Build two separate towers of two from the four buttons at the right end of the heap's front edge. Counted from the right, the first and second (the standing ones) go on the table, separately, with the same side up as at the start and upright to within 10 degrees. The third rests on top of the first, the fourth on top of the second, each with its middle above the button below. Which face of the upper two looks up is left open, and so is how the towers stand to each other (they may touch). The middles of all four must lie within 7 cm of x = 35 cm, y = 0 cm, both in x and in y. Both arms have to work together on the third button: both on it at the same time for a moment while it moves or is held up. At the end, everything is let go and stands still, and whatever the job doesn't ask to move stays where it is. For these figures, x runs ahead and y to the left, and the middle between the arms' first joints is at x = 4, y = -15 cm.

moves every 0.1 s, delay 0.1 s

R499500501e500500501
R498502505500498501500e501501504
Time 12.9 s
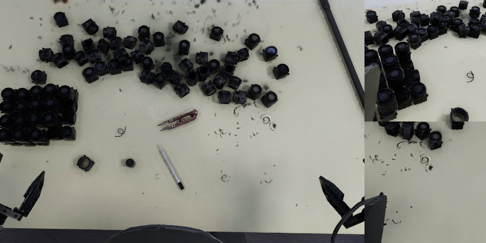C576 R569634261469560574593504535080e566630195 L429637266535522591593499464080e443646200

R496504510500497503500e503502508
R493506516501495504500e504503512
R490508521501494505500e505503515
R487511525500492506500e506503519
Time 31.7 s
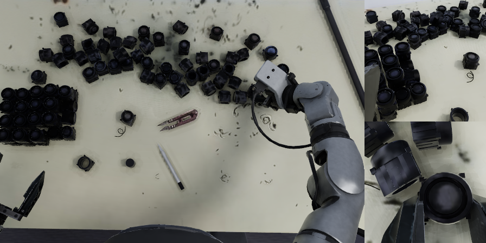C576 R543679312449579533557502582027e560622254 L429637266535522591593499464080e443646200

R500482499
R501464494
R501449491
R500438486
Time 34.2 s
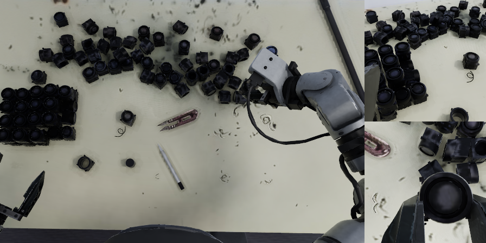C576 R531656305447580528554506584027e569611250 L429637266535522591593499464080e443646200

R430530481498494499500e470531517
R429525475499493498500e466530514
R430518470501492498500e464528511
R435512467503492498500e464526507
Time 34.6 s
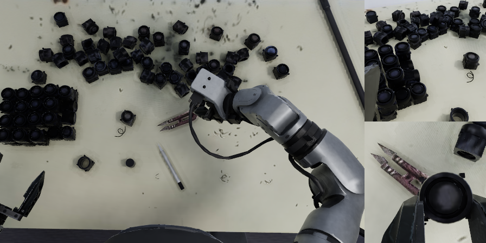C576 R505666299445581521548509587027e558622256 L429637266535522591593499464080e443646200

R441506467504492499500e465522504
R449500468505492499500e467518501
R458496472505492499500e471514500
R468495477504493500500e477511499
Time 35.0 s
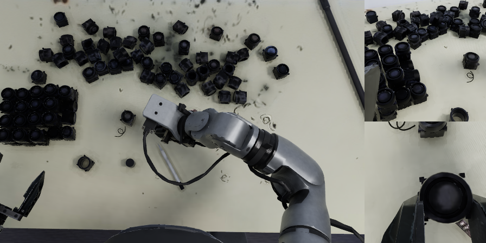C576 R484669288444580519540506592027e546629258 L429637266535522591593499464080e443646200

R480496485503495500500e485506498
R490498492503497500500e493503499
R494498495502498500500
R494498495
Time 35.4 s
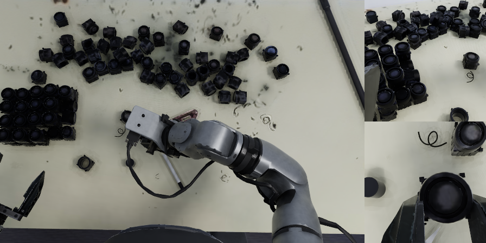C576 R478668284444580519537504593027e541632257 L429637266535522591593499464080e443646200

R495499495
R495498496
R494498495
R495498495
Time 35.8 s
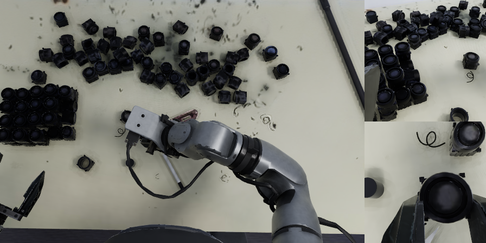C576 R478668284444580520537503593027e541632257 L429637266535522591593499464080e443646200

R497500497
hold
hold
hold
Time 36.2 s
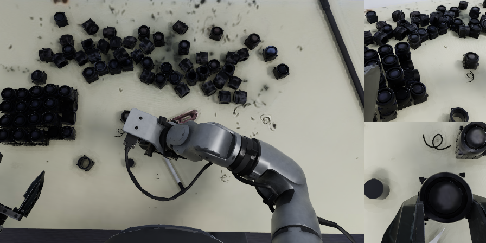C576 R477668283443580519535503594027e541632257 L429637266535522591593499464080e443646200

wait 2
R498505501
R496511502
R497510503
R497512503
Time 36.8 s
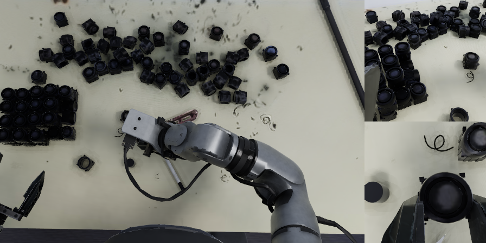C576 R476669283443580519535503594027e540632257 L429637266535522591593499464080e443646200

R496514502
R495516502
R497511502
R497512502
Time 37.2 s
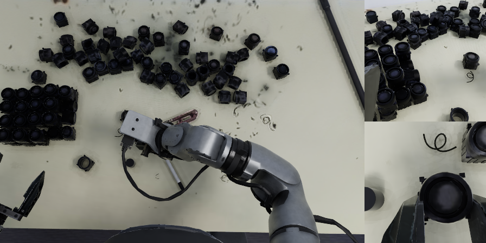C576 R475674284443580519535503594027e539633257 L429637266535522591593499464080e443646200

R497514502
R497512502
R498509502
R498507501
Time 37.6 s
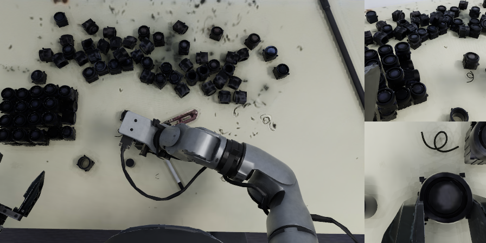C576 R473678285443580519535503594027e537634256 L429637266535522591593499464080e443646200

R499505501
R500503500
R501502500500500500516
R500501500500500500516
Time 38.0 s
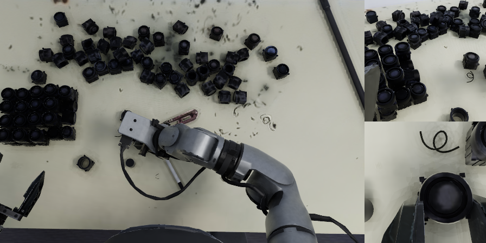C576 R473679285443580519535503594030e537634256 L429637266535522591593499464080e443646200

R500501500500500500510
hold
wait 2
R501493499
R501485498
